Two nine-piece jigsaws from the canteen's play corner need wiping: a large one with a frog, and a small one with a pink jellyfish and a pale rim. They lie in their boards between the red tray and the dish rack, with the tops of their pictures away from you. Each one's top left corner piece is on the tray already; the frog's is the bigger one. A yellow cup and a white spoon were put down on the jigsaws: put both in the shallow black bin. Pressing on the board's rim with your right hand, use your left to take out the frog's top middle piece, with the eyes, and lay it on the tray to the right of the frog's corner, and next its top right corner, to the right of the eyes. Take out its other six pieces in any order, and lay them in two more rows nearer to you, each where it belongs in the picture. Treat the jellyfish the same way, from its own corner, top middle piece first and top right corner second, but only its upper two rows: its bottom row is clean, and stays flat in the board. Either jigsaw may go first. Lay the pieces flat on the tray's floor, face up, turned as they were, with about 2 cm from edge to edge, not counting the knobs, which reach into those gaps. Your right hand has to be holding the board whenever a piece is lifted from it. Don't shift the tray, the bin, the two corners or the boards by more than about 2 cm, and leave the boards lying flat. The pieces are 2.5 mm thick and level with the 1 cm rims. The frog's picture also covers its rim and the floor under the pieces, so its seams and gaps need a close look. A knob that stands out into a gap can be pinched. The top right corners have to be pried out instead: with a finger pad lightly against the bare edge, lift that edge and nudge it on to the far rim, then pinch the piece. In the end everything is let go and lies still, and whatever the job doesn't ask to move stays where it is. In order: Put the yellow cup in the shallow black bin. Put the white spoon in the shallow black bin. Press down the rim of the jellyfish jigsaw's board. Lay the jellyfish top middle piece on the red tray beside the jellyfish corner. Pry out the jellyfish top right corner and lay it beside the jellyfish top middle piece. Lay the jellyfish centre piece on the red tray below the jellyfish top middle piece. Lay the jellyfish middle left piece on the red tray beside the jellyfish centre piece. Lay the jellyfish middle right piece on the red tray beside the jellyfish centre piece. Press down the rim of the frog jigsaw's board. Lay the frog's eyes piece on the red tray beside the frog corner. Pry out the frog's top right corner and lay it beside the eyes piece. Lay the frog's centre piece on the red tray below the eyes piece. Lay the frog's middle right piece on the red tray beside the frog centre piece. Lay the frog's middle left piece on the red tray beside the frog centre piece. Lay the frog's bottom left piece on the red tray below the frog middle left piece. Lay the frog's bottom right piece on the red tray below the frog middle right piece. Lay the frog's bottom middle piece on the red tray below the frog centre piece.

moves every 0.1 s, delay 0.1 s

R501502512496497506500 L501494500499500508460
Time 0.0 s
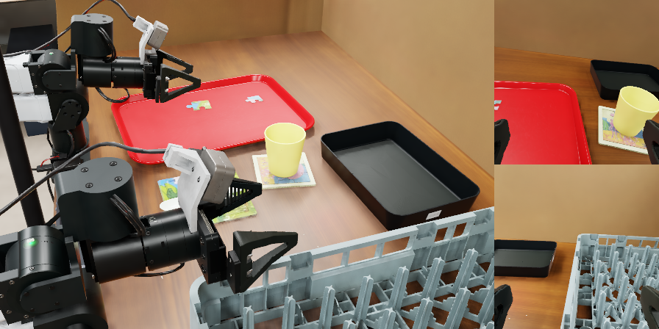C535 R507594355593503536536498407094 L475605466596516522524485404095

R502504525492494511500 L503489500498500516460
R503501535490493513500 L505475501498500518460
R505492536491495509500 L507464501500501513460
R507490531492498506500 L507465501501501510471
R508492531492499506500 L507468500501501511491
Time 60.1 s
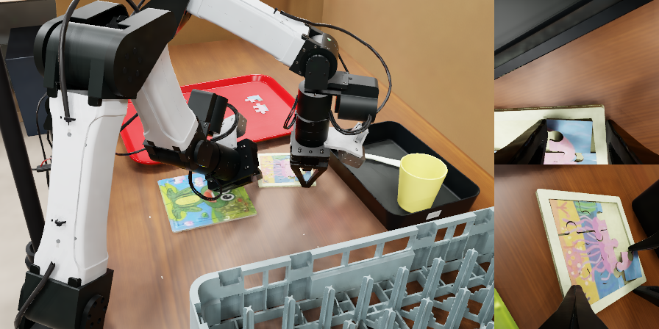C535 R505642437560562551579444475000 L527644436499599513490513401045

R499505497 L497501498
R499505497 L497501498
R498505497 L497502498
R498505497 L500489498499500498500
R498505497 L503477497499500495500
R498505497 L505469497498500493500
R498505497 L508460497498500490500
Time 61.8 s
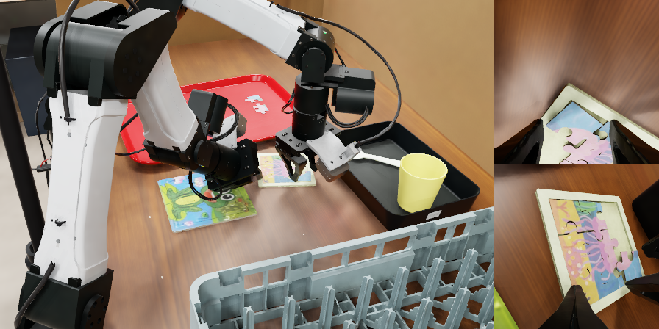C535 R505642437560562551579444475000 L525642436500599510415506448048

R499505497 L506475501496532494500
R499505497 L507474501496529494500
R498505497 L508474500496521493500
R498505497 L508477499496518494500
R498505497 L507480498496517494500
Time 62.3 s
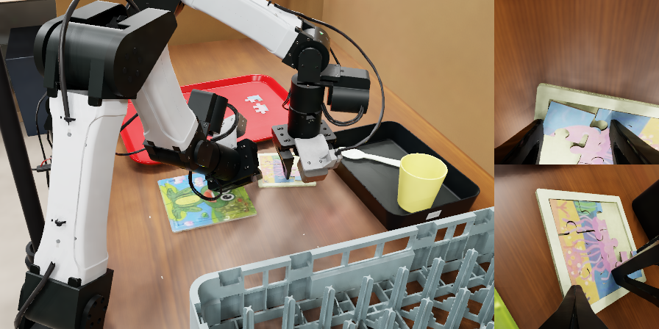C535 R505642437560562551579444475000 L523643437500600507403502476048

R498505497 L506482498496518495500
R498505497 L506482497497514495500
R498505497 L506483497496517496500
R498505497 L505485497496521497500
R499505497 L505485496496517497500
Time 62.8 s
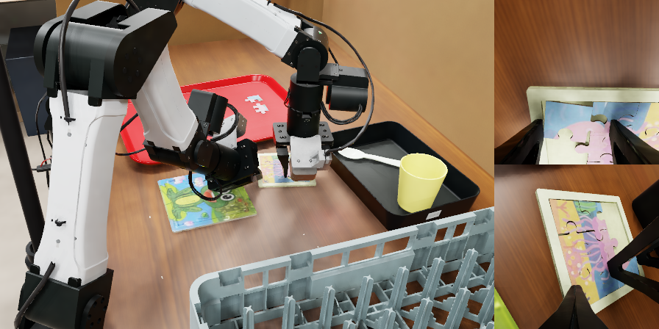C535 R505642437560562551579444475000 L523643439500600504400500499048

R499505497 L506485495497512496500
R498505497 L507485494497506495500
R498505497 L506485494497503495500
R498505497 L505485494497502496500
R498505497 L505485495497501496500
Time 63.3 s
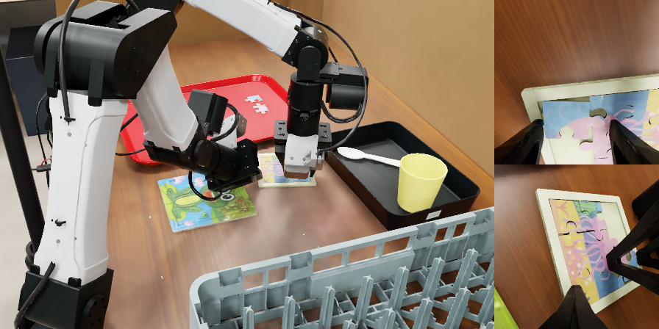C535 R505642437560562551579444475000 L523643439500600504400500508048

R498505497 L505485495497501496500
R499505497 L505486496498500496500
R499505497 L505486499499500496500
R498505497 L505487501500499496500
R498505497 L504491501
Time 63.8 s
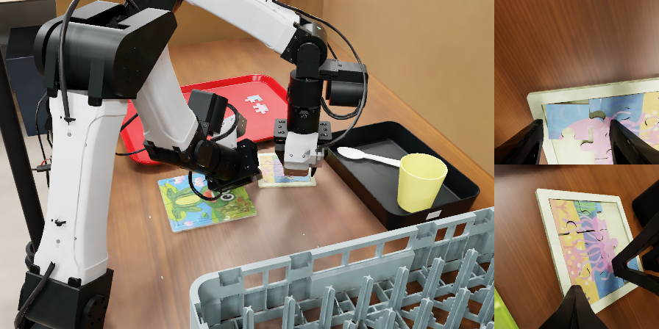C535 R505642437560562551579444475000 L523642438502600501400502509048

R498505497 L503496501
R499505497 L502500501
R499505497 L502501502
R498505497 L502501502
R498505497 L501501501
R498505497
R498505497
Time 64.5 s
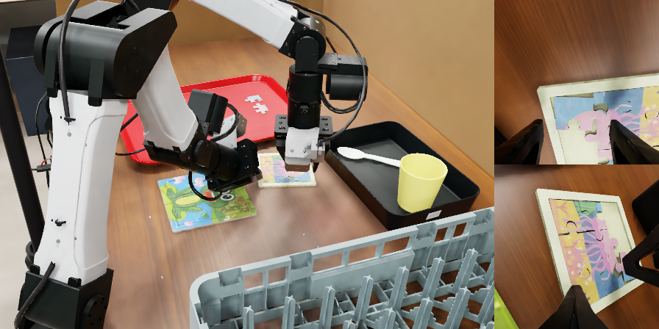C535 R505642437560562551579444475000 L524640437504600500400504509048

R498505497
R498505497
R498505497
R499505497 L500497501500492501506
R499505497 L501494500500484501506
R498505497 L503489499499477500500
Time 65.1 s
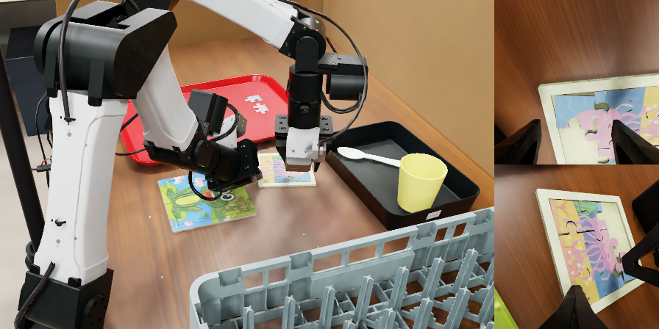C535 R505642437560562551579444475000 L524640438503600501400503503053

R498505497 L505484499499474499500
R498505497 L505483499498472499500
R499505497 L505482498498472499500
R499505497 L505482498498471498500
R498505497 L506482498498471498500
